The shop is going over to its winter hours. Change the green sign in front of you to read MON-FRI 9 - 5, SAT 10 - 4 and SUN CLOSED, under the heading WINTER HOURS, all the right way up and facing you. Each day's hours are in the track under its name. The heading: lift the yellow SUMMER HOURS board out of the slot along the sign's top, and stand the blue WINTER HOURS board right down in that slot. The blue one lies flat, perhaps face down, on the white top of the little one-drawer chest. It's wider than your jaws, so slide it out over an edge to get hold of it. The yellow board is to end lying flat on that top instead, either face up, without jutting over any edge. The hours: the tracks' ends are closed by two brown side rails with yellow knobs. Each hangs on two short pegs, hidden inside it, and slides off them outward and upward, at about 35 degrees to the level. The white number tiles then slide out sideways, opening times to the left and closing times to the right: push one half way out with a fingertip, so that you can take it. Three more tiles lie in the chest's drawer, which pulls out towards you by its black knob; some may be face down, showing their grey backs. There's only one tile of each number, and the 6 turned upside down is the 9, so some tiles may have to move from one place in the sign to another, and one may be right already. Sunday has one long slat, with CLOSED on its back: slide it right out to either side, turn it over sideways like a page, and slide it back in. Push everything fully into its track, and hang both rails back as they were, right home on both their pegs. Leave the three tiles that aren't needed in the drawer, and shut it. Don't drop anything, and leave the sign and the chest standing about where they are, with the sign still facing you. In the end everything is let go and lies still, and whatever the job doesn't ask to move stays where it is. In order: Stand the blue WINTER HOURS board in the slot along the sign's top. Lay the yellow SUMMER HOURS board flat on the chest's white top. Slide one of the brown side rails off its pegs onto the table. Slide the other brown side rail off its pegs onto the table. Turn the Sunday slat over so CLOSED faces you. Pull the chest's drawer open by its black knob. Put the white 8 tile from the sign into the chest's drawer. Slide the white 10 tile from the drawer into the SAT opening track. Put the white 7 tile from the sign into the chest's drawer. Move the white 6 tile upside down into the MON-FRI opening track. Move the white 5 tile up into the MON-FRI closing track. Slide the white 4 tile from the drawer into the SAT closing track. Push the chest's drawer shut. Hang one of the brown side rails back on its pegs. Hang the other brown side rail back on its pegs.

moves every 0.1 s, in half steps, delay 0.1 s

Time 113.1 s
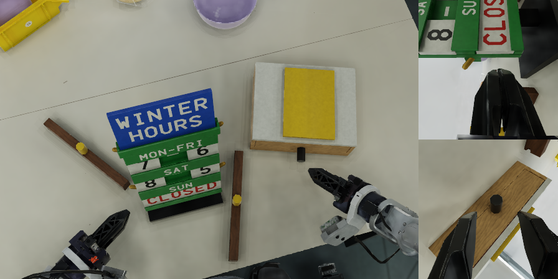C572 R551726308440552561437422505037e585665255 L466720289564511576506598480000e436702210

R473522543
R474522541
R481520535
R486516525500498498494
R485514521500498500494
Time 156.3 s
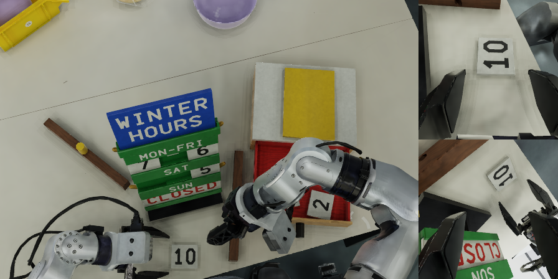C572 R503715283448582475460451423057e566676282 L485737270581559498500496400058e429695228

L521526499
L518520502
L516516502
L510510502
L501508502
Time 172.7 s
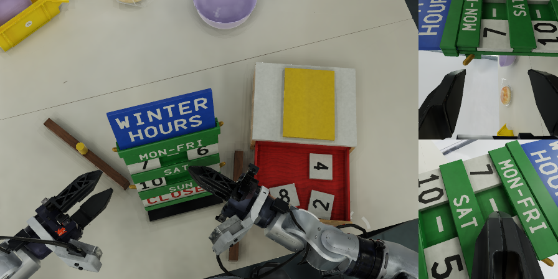C572 R496690299414484549531408525000e575700260 L463688294568510572509597478057e427687216

hold
R493498502
R484496506
R470494513500498502500
R460496519500498502500
R464502522
R471506520
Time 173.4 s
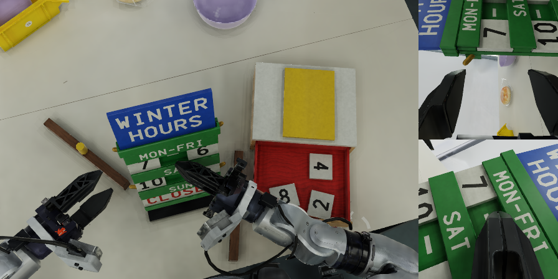C572 R490687301414480546534409525000e571702263 L463688294568510572509597478057e427687216

R480510516
R482508514
R484508508
R481504504
R476504498
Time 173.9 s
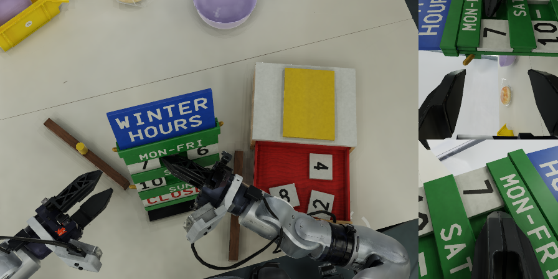C572 R485688303414482547533409526000e565704267 L463688294568510572509597478057e427687216

R470502495
R470504495
R474504496
R484506500
R491504502
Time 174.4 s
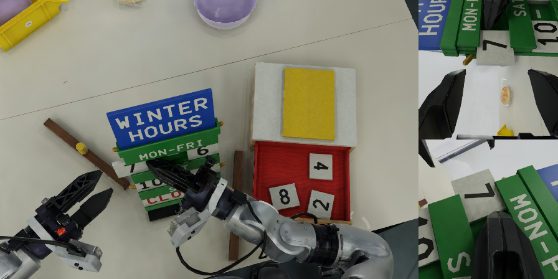C572 R480688301414482547533409526000e561706268 L463688294568510572509597478057e427687216

R504504499
R512502495
R523502489
R528498486
R530496487
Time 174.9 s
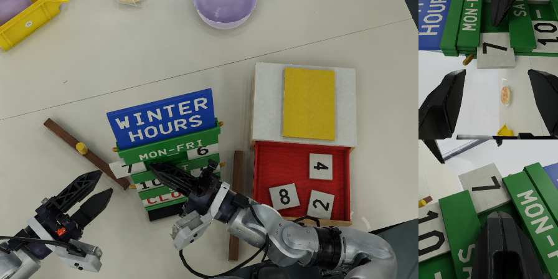C572 R483691300414484548531409526000e563706267 L463688294568510572509597478057e427687216

R524492487
R512492493
R510494494
R512498495e510504484
R516500492e513504479
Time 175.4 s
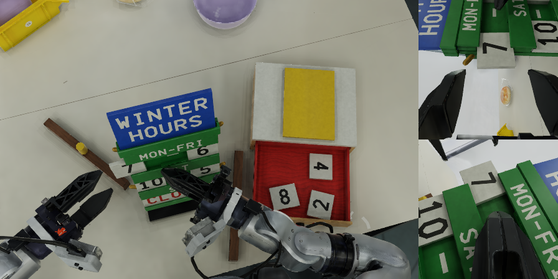C572 R487690298414483547532409526000e567705264 L463688294568510572509597478057e427687216

R516496494
R512494493
R507496496
R505496497
hold
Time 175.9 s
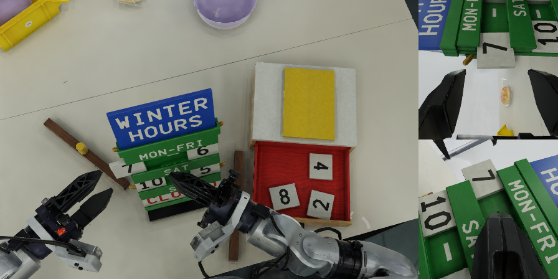C572 R489690297414483547532409526000e569705261 L463688294568510572509597478057e427687216

hold
hold
hold
R510502500500500500514 L507500506
R520504501500500500506 L515502514501500502500
R545506503496502499506 L527506525501500504500
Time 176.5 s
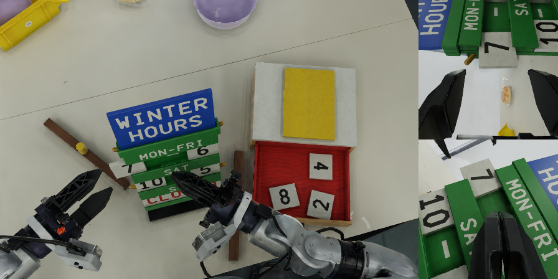C572 R491691297414483548532408525007e572703259 L463687296568509573509597479057e427687217

R564506501494504501500 L534514531502500507500
R578504502493506502514 L527516523
R580498503495506505511 L519518515
R580496503495506505506 L515514508
R581498507495508503512e537440449 L511508505
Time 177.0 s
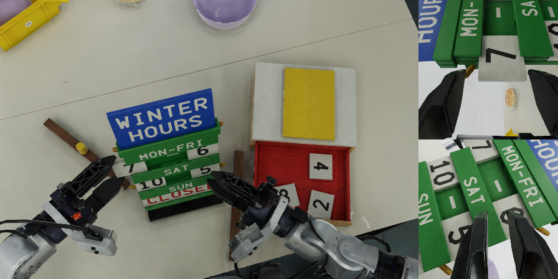C572 R508694296416487553531409529018e583692249 L468688301567509573507598481057e427690221

R581498507497508503511e528444451 L508508502
R584496510497510503506 L504506499
R555494509500506502500 L504504499
R554498505497508503514 L504504499500502502460
R564506499493512502514 L504504499498502501460
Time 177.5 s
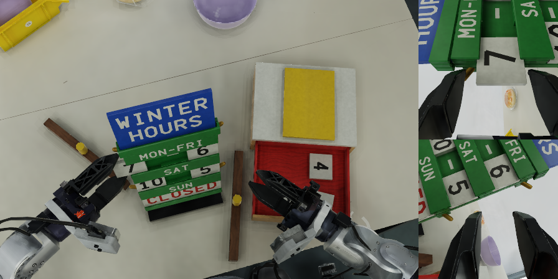C572 R522695296419488557534411529034e588681239 L468689301568510573507598480045e427690222

R571516495490514500508 L502504499500502502460
R565514485490518500520 L502504499500502500460
R564520474488522499519 L502504499500502500460
R556526472486522499511 L502502499500502500460
R554522472488520497500
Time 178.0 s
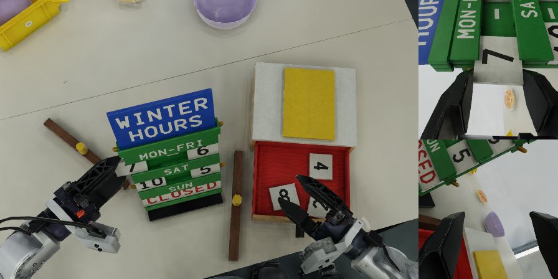C572 R537701291428496569538414535060e588674229 L469689301568510573507598481041e427690222

R560526471486520497500
R569530471484522496500
R563528476486518497500
R559526479486516499500
R540518487490512498500 L491502496
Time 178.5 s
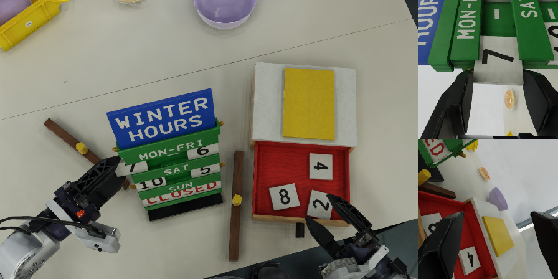C572 R548705284437504578541417538060e586670220 L469689301568510573507598481041e427690222

R524512495494508499500 L481500493
R513506499 L465500491
R511508498 L453498489
R509508498 L460500472496500501490
R511508498 L470500456495502503490
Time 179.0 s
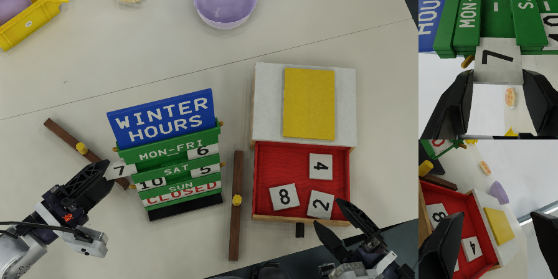C572 R550706284438505579541417538060e586669219 L463689299569509572507598481041e427688220

R508506500 L504510441489510510490
R506504499 L528498443494514509490
L541498450494516509490
L553502468494514509490
L566502481492512506490
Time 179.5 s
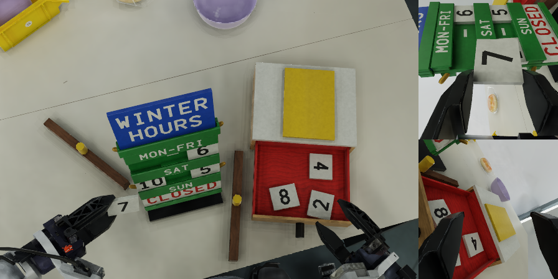C572 R551707283439507579541417538060e586669218 L468695285575525562493595470041e426683214

L564506491492508506490
L567510502490506506490
L571510513493504504490
L578516519491504504490
L552520515489500502490
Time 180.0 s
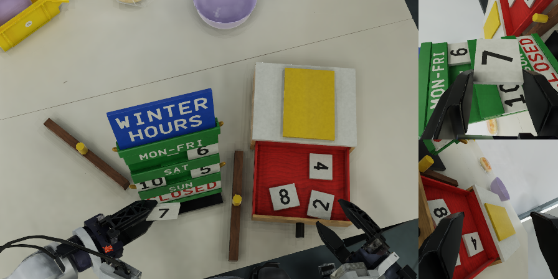C572 R551706283440507579541417538060e586669218 L484695285578531554485594468041e426683219

L552522515489500503490
L558522516488502505490
L576516518490504506490
L552520515488500505490
L552522513488500505490
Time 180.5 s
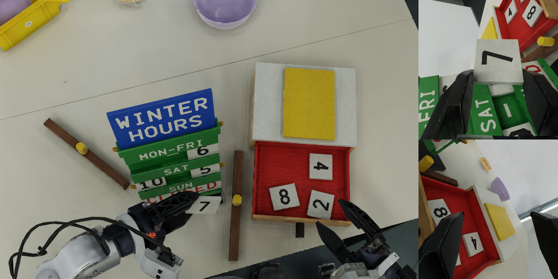C572 R551706283440507579541417538060e586669218 L499698288580536548481591464041e429691232

L558520516490502506490
L576516516492504506490
L550518514492500506490
L550520514492500508490
L557518518492502508490
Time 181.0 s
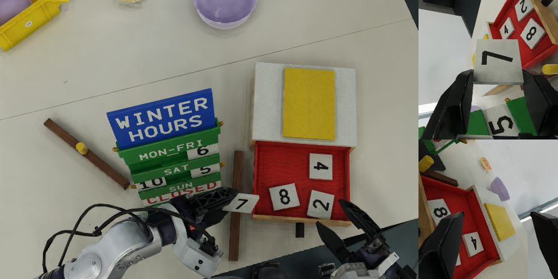C572 R551706283440507579541417538060e586669218 L511701290580543542475587459041e436696246

L576516518492504506490
L549516518492500506490
L547516518494500507490
L547512518496500507490
L556508516497502505490
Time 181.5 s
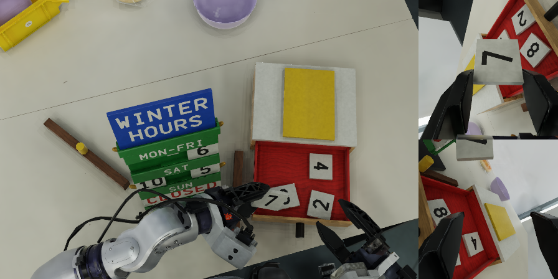C572 R551707283440507579541417538060e586669218 L526704291581548534468584456041e446696257

L543508517497500505490
L533506516497500503490
L521502513
L518500512
L518496509500498500490
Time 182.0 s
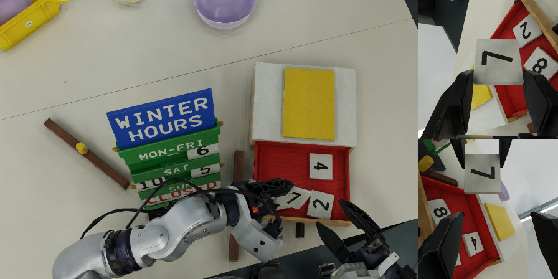C572 R551707283440507579541417538060e586669218 L533707293579553531464581454041e453696262

L520494509
L520494511500498500490
L518496511
L518494511
L514494510500500498490
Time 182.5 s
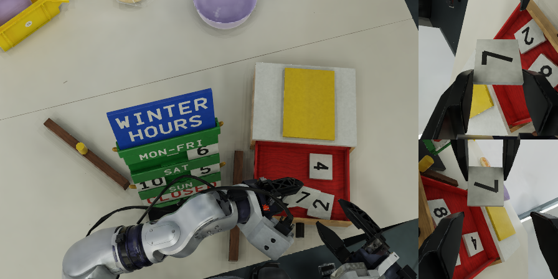C572 R551707283440507579541417538060e586669218 L537708293579554529463580453041e456696264

L510492511
L506490508
L507488504
L505486503
L505486505
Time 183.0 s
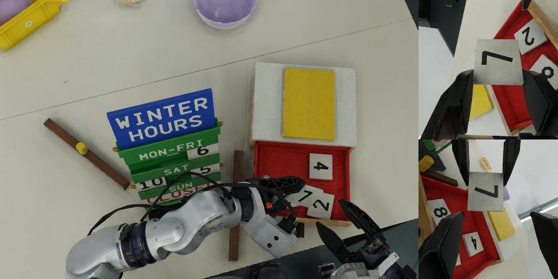C572 R551707283440507579541418538060e586669218 L537708294579555529462580453041e457695264

L505488505
L503490505
L501492504
L501494502
hold
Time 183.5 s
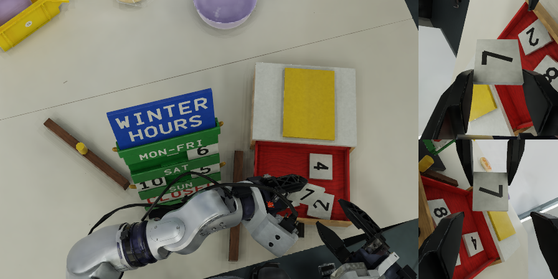C572 R551707283440507579541418538060e586669219 L538707294579553530463581454041e458695265

hold
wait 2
R495502505500498502500
R491504510499496504500
R485508521497494505500
R482510524497492505500
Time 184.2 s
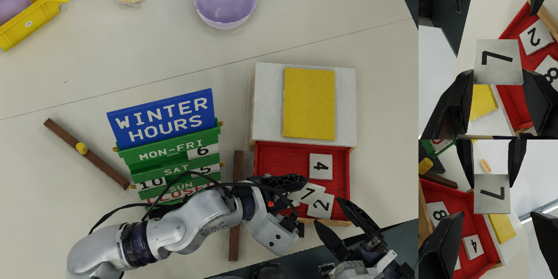C572 R549707285438505578542418539060e586670220 L538707294579553530463581454041e458695265

R482510522497494505500
R491508512
R493506511
R491504512498498500500
R486502515
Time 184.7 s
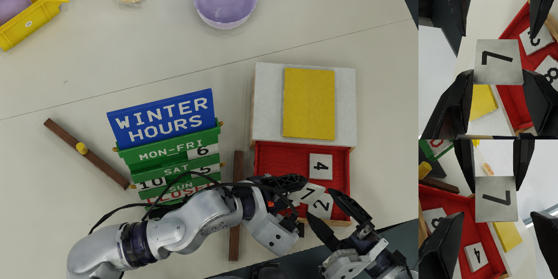C572 R547709289436505577543420541060e588673224 L538707294579553530463581454041e458695265

R487500509
R487500509500496500494
R487500511500496500494
R487500509
R493500504
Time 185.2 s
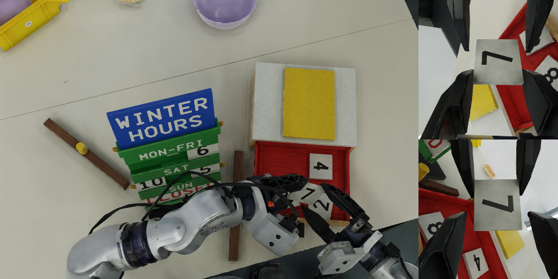C572 R545709291435506576543420542055e588674227 L538707294579553530463581454041e458695265

R494498501
R496496501502498500460
R496496501502498500460
R496498501500498500460
R496498501500498500460
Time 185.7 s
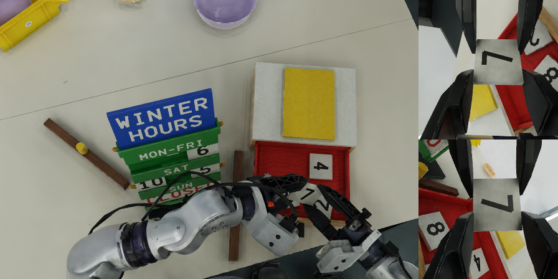C572 R545709291436506576543420542041e588674227 L538707294579553530463580453041e458695265

R496498501500498500460
R496498499500498500460
R496498499
R496498499
hold
hold
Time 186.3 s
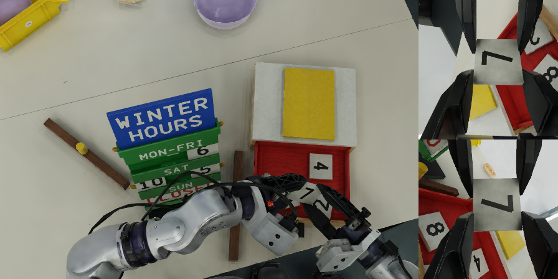C572 R545709291436506576543420543041e588674227 L538707295579553530463580453041e458695265

L500500498502500500518
L500500498502500500518
L500500498500500500516
R507502504 L495506503
R509502504 L495506503
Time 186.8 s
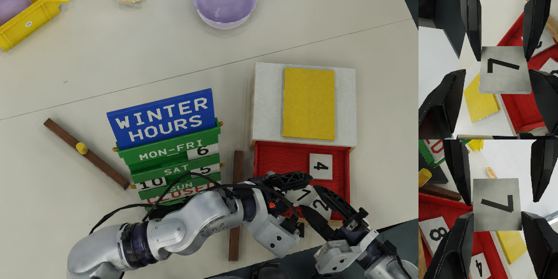C572 R543709291434506575543421544041e588674228 L539706294580552530464581454058e458695265

R507502504 L495506503
R505502503 L497504503
L490498500
L481492495
L459476490502496499494
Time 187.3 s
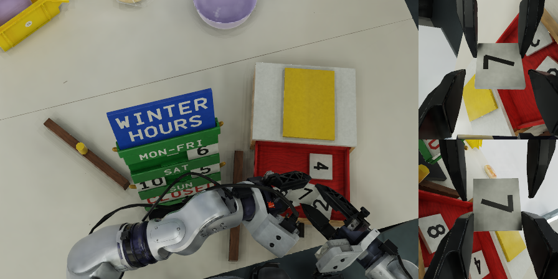C572 R544709291435506576543420543041e588674228 L537706294579554530463581454058e456695263

L443464488504494493494
R499502504498504501490 L430462493509486488474
R498504510495506505490 L427464497512482484477
R495504511492508506490 L434466500516482483488
R491506518486512509490 L433464506518480484482
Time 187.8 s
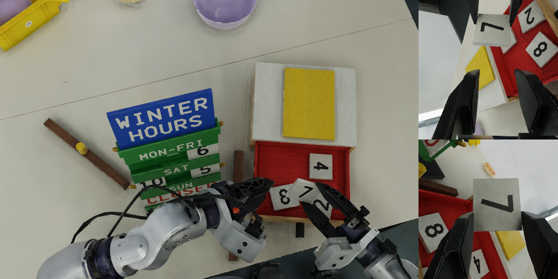C572 R544709293437506578545422542041e588675228 L521701294577547542473585455031e445696256

R490510526479516509490 L430464508520478484483
R487512530477516511490 L431466506518478484490
R489514528474518512490 L431466506520480484486
R487516528474518512490 L428464507521480482486
R488516526475518510490 L431466506518480484500
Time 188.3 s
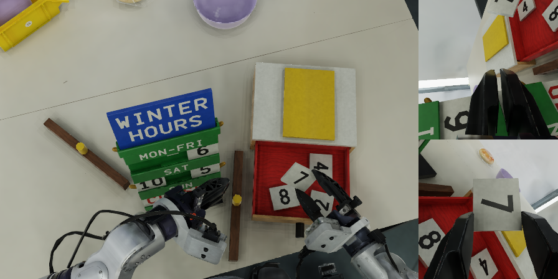C572 R542711298447513584557432546041e589677232 L504696296572533561489592463000e435697242

R488518524475518510490 L431466504518480484500
R489520520473518510490 L429464505518480484500
R489516520475518510490 L431468506516480483500
R489518520472522512490 L439468506516482485500
R489520520468524513490 L443474507513482487500
